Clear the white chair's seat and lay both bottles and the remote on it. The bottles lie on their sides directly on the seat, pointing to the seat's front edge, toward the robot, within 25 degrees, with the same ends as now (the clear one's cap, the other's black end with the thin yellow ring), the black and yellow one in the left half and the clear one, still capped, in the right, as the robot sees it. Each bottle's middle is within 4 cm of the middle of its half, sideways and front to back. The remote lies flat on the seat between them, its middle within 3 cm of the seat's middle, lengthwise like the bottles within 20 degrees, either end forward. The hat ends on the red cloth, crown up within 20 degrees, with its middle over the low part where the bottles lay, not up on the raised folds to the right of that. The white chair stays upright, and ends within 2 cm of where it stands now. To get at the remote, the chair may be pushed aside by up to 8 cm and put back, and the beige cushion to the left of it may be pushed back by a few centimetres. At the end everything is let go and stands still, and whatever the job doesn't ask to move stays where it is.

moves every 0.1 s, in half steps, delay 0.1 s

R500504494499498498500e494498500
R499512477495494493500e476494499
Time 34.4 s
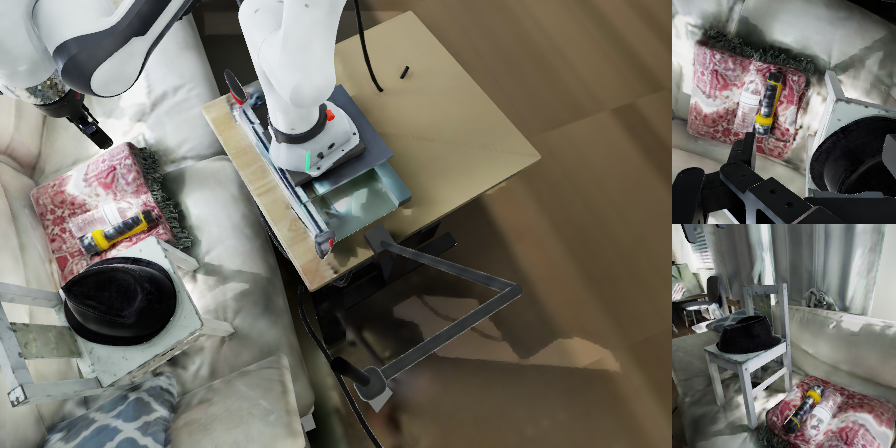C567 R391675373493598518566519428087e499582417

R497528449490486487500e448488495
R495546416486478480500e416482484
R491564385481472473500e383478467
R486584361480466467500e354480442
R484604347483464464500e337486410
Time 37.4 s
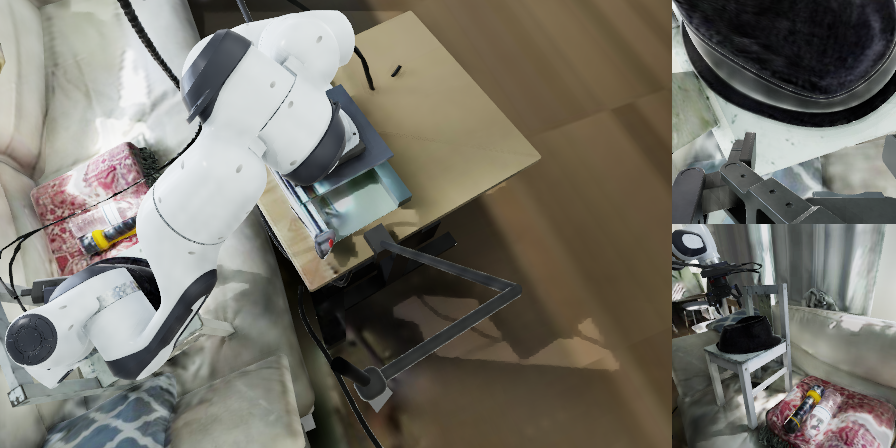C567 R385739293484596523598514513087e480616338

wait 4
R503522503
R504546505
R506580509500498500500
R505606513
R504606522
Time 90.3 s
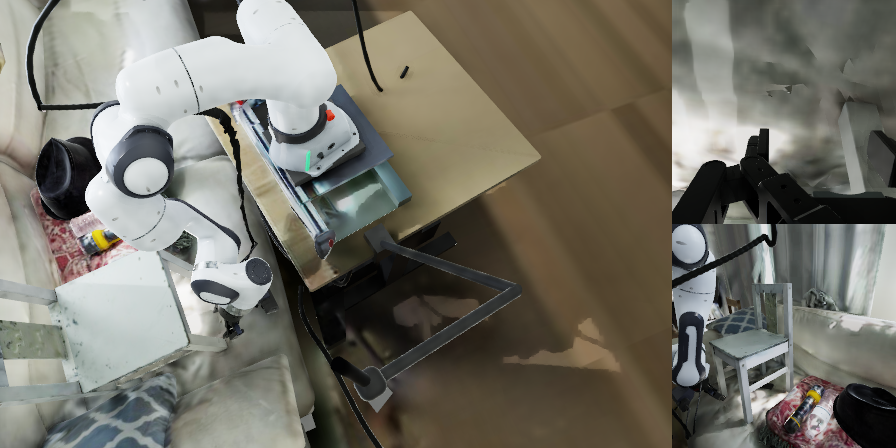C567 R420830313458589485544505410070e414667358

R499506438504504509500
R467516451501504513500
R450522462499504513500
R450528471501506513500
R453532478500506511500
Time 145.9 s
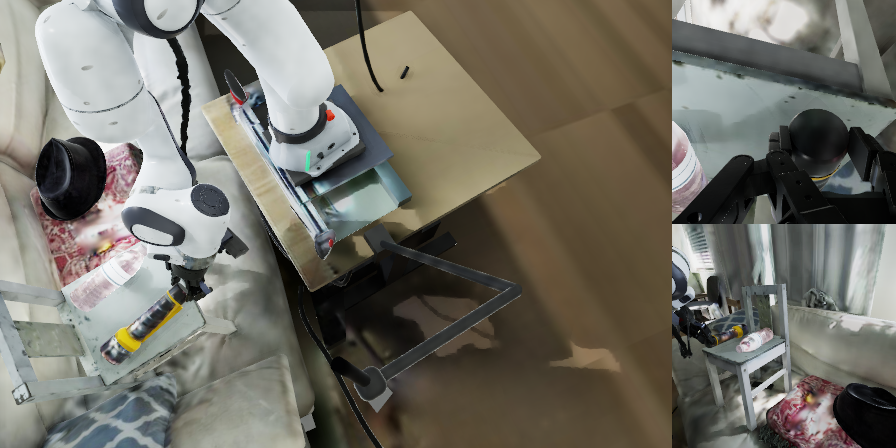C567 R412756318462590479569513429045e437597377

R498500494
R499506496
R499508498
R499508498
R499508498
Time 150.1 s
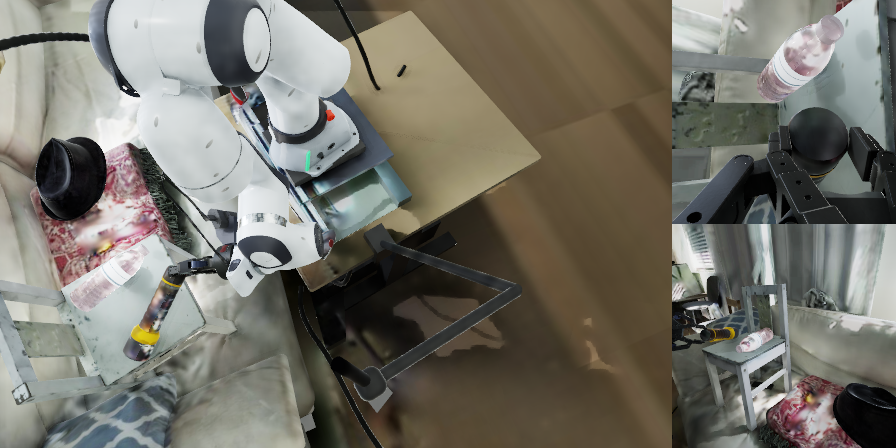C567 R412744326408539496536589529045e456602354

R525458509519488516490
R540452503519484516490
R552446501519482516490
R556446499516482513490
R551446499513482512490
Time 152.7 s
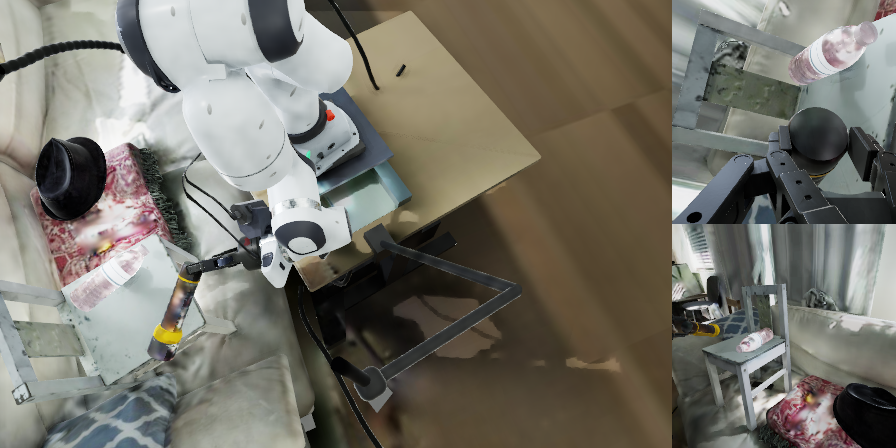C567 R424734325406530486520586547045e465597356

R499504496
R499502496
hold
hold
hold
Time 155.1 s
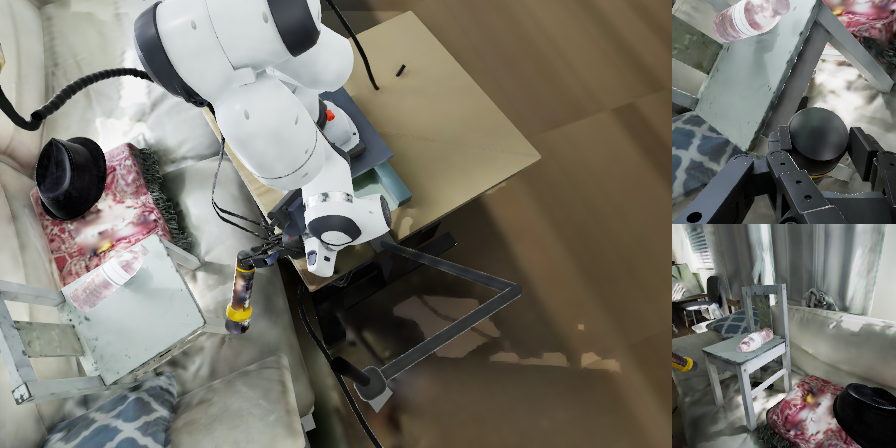C567 R451747335415552494532560574045e470598354

R488528529520518486490
R479530528520522486490
R472532526520526486490
R460534524519530484490
R453536523520534481490
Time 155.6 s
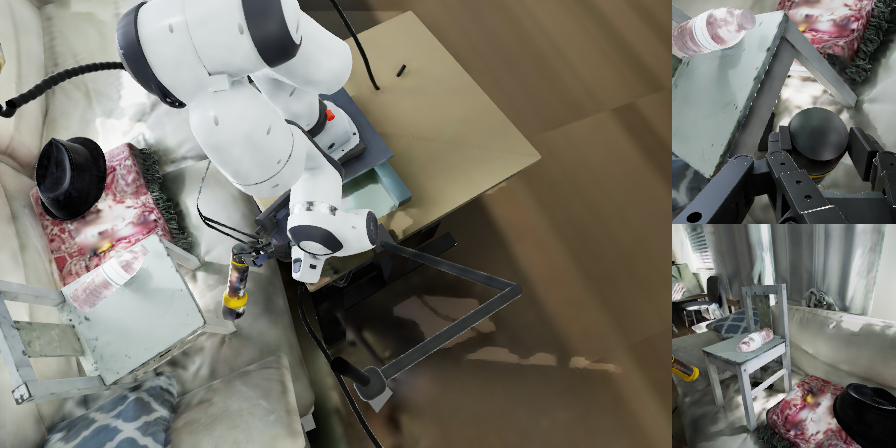C567 R446751340418556511544549575045e464600354

R454534518517534483490
R456532513515532483490
R463530510510528487490
R471530507508524488490
R473530507506524489490
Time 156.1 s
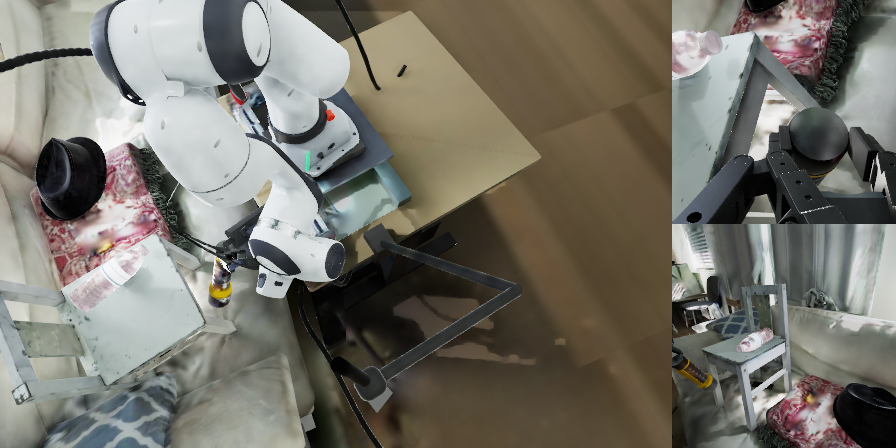C567 R435755343426560532561540568045e454603354

R474530506506524489490
R472530505504524490490
R472532505503524490490
R474534506501524493490
R477536507500522494490
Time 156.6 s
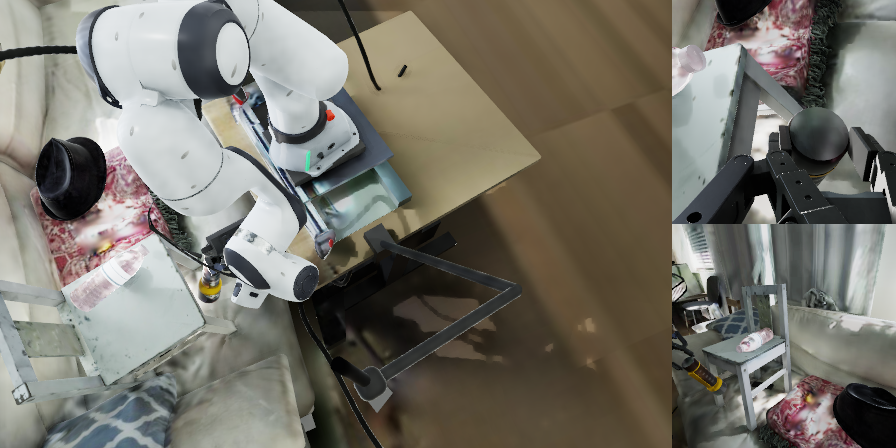C567 R428759344434561544572536559045e448607353

R481536506498522494490
R483538507499522496490
R486542508497522499490
R487548510494524502490
R486560514492526507490
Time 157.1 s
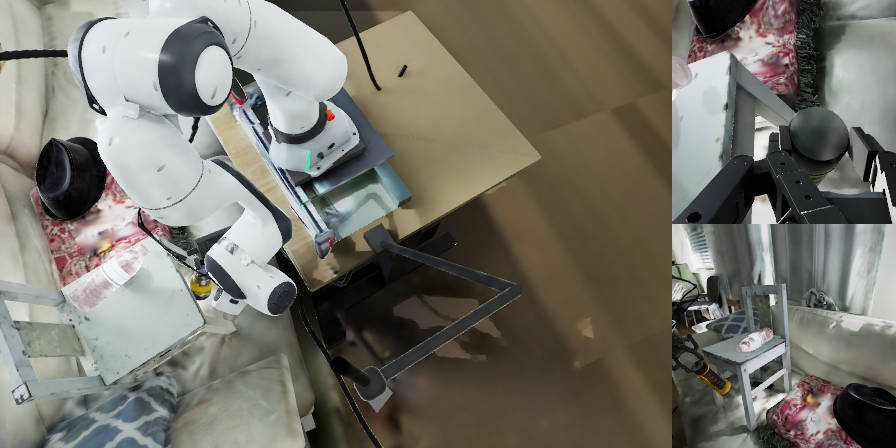C567 R422764346439561551579537549045e443612352

R488570518489530511490
R490572517488526513490
R493572516487522516490
R494568511488518518490
R494562507488512520490
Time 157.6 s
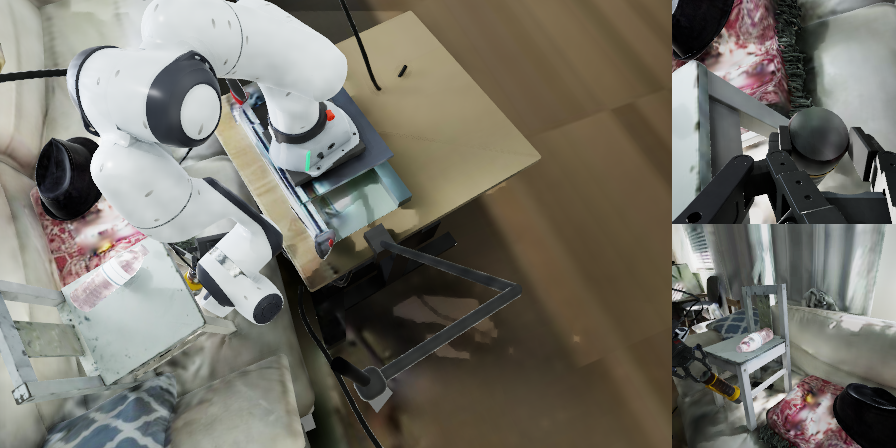C567 R419774350444559558583545534045e438621348

R492558501488508520490
R489554500489504522490
R487552501488502524490
R484552502488500524490
R481552501489498526490
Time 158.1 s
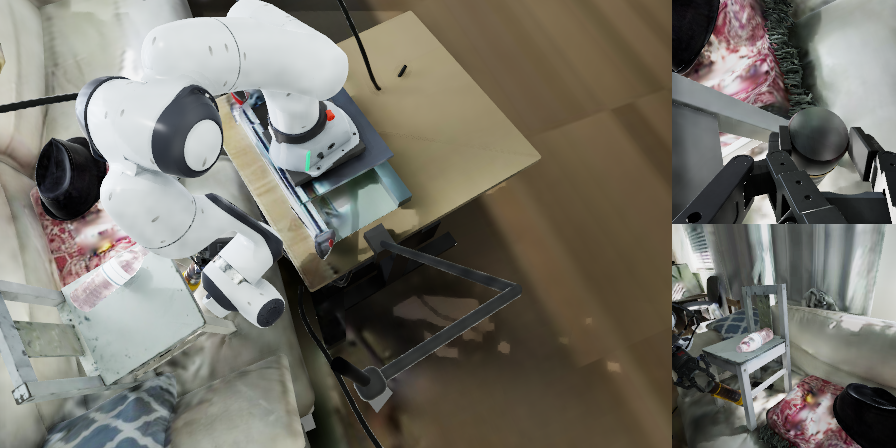C567 R417784351443557559580555524045e437631343

R478550500489498526490
R475548497490496528490
R474548495490494528490
R472544494490492528490
R472542494489490526490
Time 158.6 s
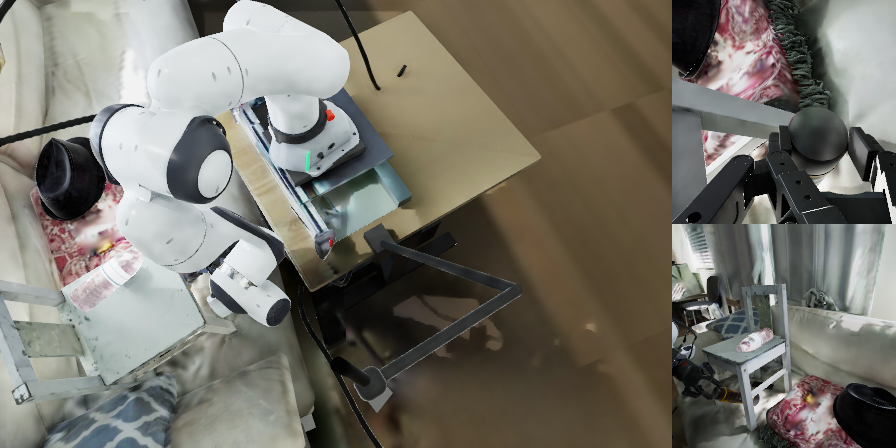C567 R414792352436552556572567519045e439641338

R471538492490490523490
R471534492490490523490
R477522492492492518490
R486514493494492513490
R491506495497494508490
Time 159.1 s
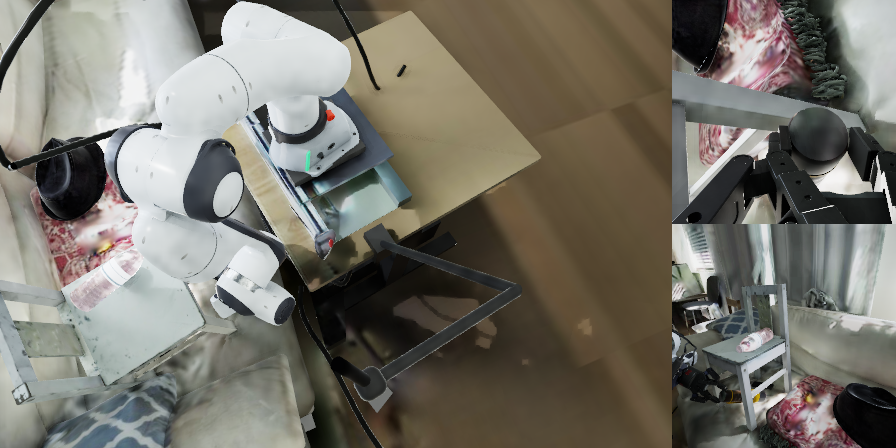C567 R410798351429548552564575518045e441649335

R495500498499494507490
R495498498499494507490
R496496500499494507490
R498498501500494504490
hold
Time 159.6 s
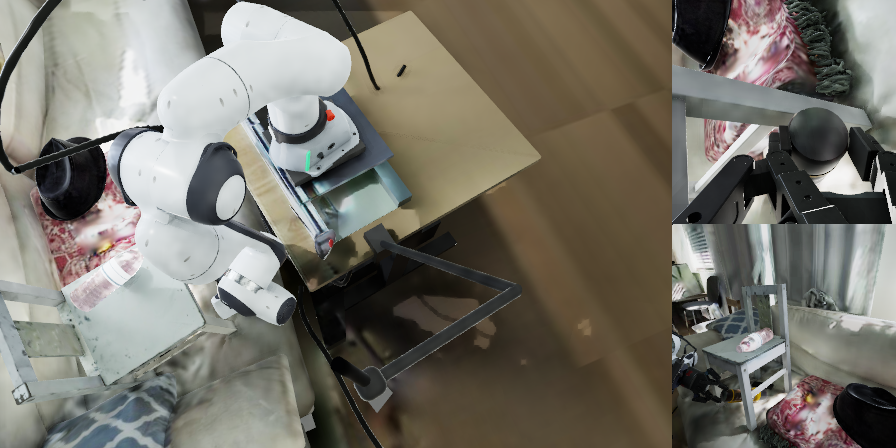C567 R409799350427547551562577518045e442650335

hold
hold
hold
hold
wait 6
R497502497498500501490
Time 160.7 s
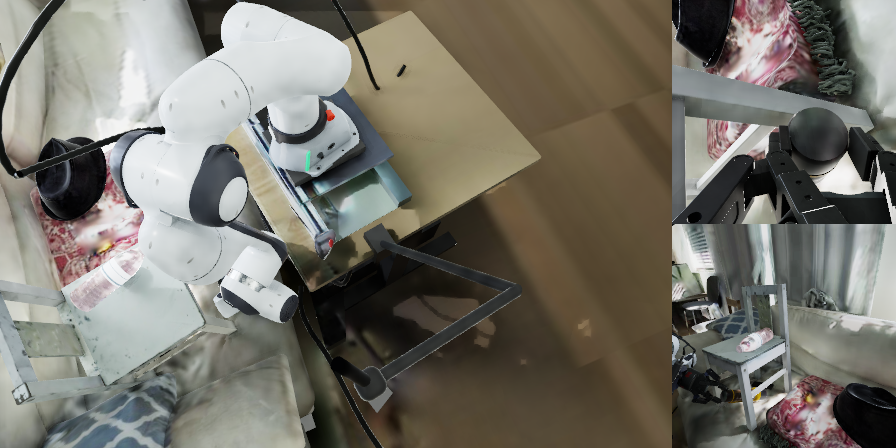C567 R409799351426546549561577519045e442651334

R493506494498498501490
R491510493496496501490
R489514494
R487518494497496503490
R489520494
R489524494497494503490
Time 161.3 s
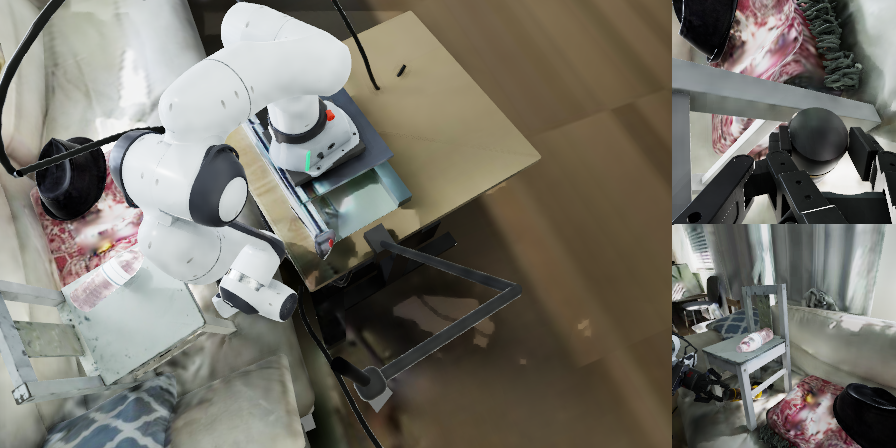C567 R407799350424545547559578519045e442651334

R490528491497494503490
R489528489499494503490
R489528489499494503490
R489530487499494503490
R489528489
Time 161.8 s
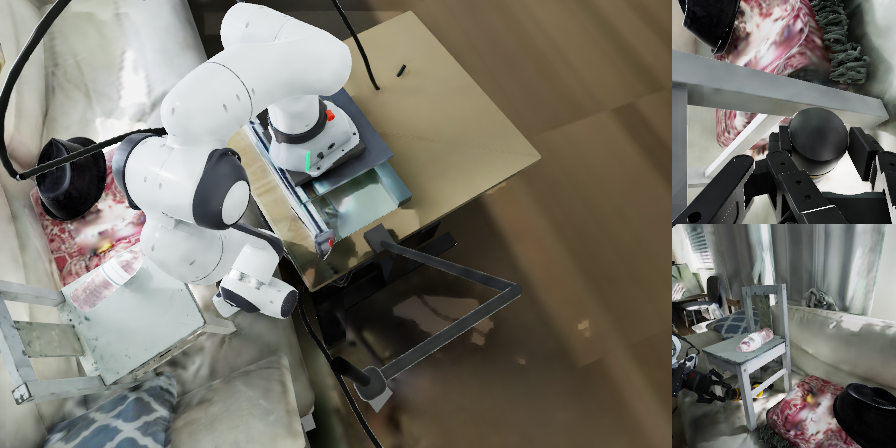C567 R405801349422545544557580521045e443652334

R489528487497496503490
R487528488497494503490
R489526489497496503490
R487526490500494504490
R487528488500494504490
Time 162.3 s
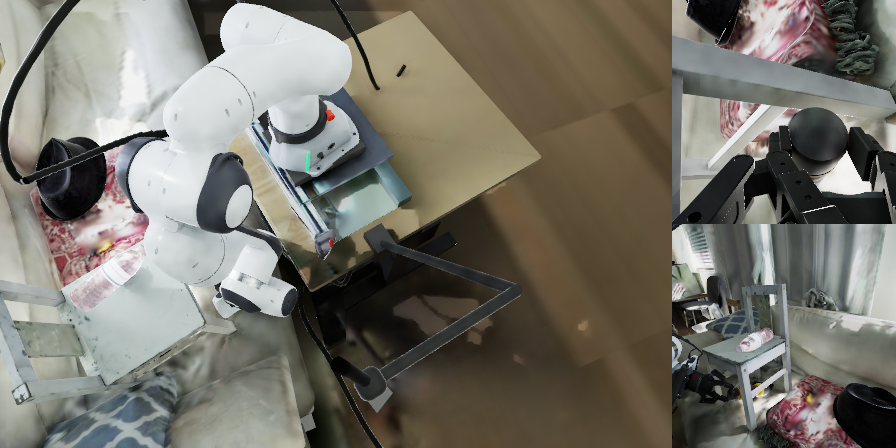C567 R403802348420544540555581521045e443654333

R489524489500496504490
R489524489500494504490
R487524488500494504490
R484524487498492505490
R482524488498492505490
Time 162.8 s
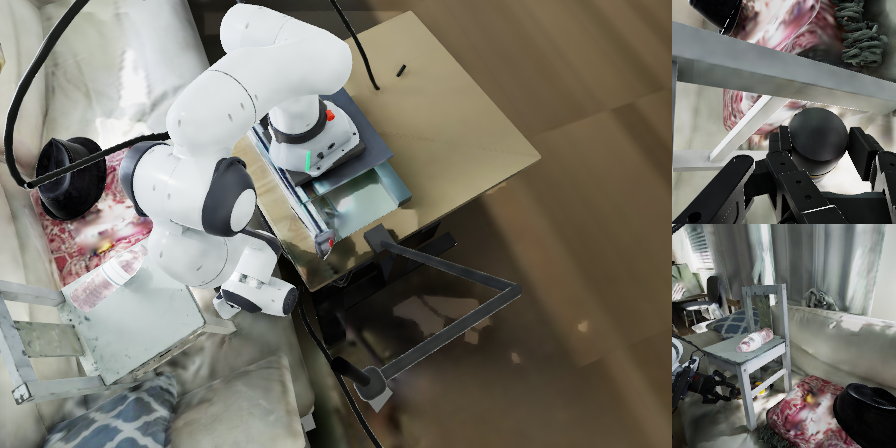C567 R401804346418543537553582523045e444657333

R482524488500492506490
R483524490500492506490
R484522487500492506490
R484522487500492506490
R484520487500490506490
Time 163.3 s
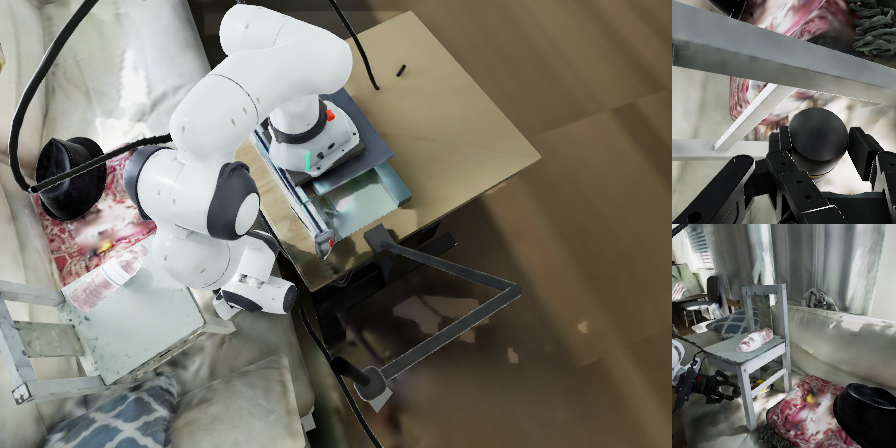C567 R398805344415541533550583525045e445659332

R484520487500490506490
R484520487500490506490
R485520489500492506490
R485518489500492504490
R484518487500492504490
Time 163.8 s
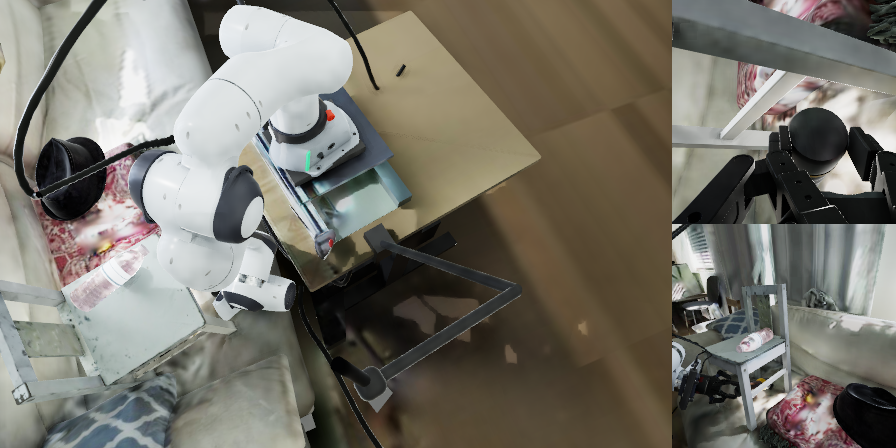C567 R396806342412539528546584528045e446661331

R484518487500490504490
R484518487500490506490
R485518489502490506490
R485516489502492506490
R485516489502492506490
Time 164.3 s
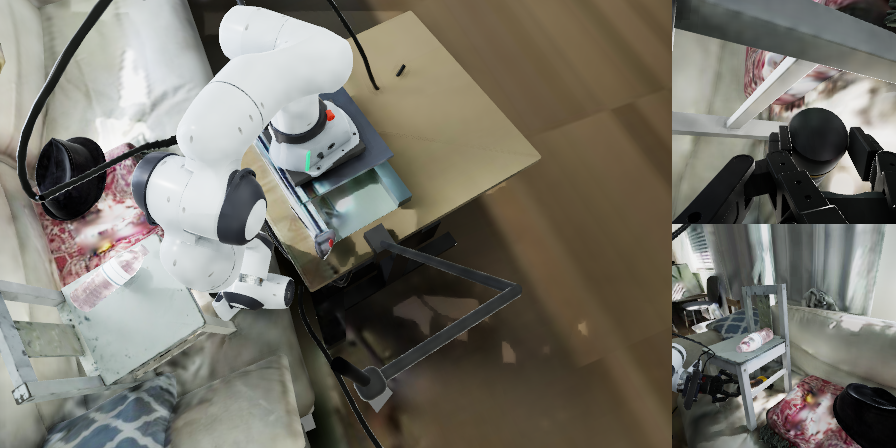C567 R393807340410538522543585530045e447662331

R485516489502490506490
R485516489501490504490
R486516491503490503490
R487516490503492503490
R487514488504492505490
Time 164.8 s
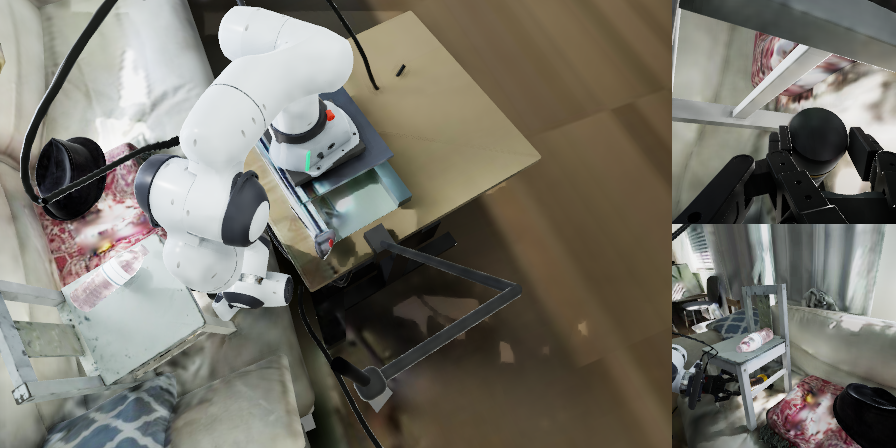C567 R391807338408536518540585533045e448663331

R487514488504490505490
R487514488506490504490
R487516490506490504490
R487514490506490504490
R487514490508490503490
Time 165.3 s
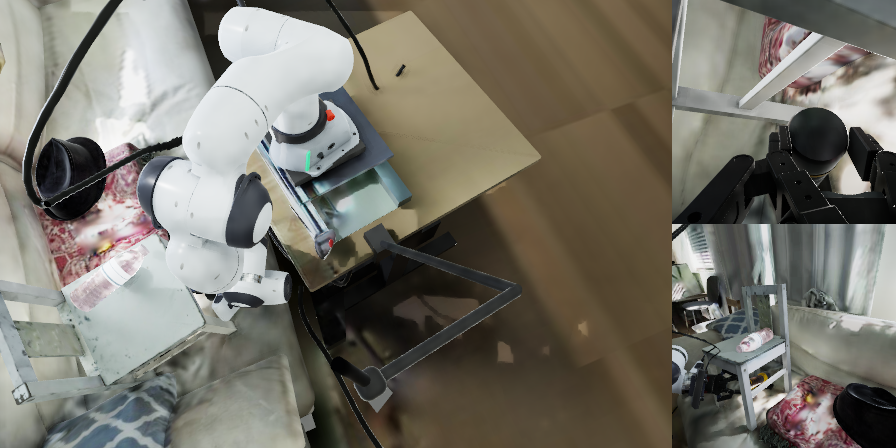C567 R389807336407535513537586536045e449664330

R487514490508490503490
R487514490508490503490
R489514489508490503490
R489514489510490503490
R490512491510490503490
